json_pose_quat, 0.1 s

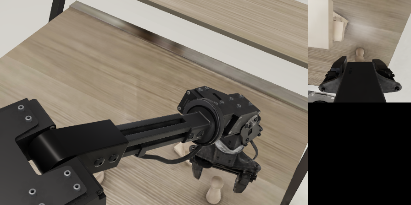R 284 -94 73, 0 1 -100, 24 -97 -1, 51. Camera -3 -168 601, 52 34 -78, 55 -83 0
{"arm": {"position": [0.284, -0.094, 0.073], "rotation": [0.004, -0.993, -0.119, -0.001], "gripper": 0.051}}

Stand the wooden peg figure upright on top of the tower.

{"arm": {"position": [0.282, -0.094, 0.062], "rotation": [0.006, -0.993, -0.120, 0.002], "gripper": 0.052}}
